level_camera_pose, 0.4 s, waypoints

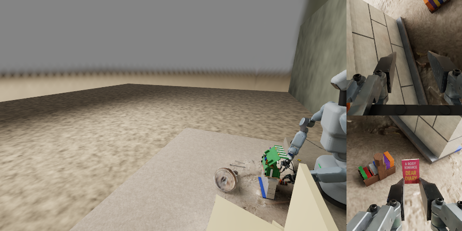R 1184 1127 1669, -65 60 -46, -66 -15 74, 20. L 1077 1064 1436, -8 67 74, 66 60 -46, 40. Camera 1219, 0 28 96, 100 0 0
R796782667435560454434485574020 L769766609492567574566560454040

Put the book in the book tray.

R796782668435560454434485574000 L773767623490567574527573438040
